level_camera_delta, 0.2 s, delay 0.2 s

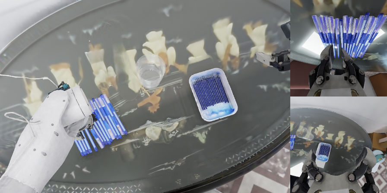R 328 757 366, -39 57 73, 88 -2 48, 126. L -184 999 194, 0 100 0, 88 0 48, 21. Camera 1029, 0 96 28, 100 0 0

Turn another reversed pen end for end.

L513500509500492500488
